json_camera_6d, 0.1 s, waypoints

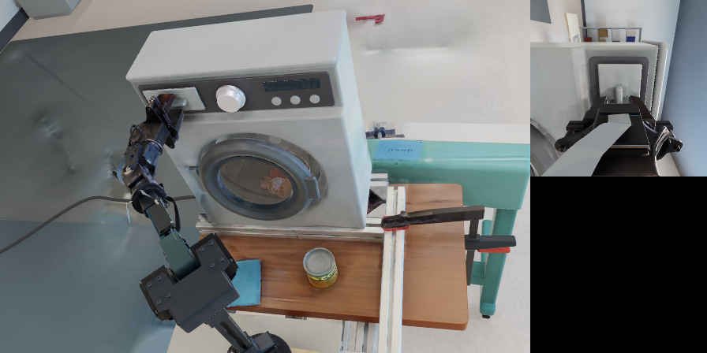R -163 -123 832, 22 -78 59, -26 -63 -73, 27. Camera 923, -26 -62 -74
{"arm": {"position": [-0.163, -0.123, 0.832], "rotation": [-0.940, -0.011, 0.342, -0.259, -0.629, -0.733], "gripper": 0.027}}

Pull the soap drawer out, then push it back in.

{"arm": {"position": [-0.165, -0.123, 0.832], "rotation": [-0.940, -0.011, 0.342, -0.259, -0.629, -0.733], "gripper": 0.000}}
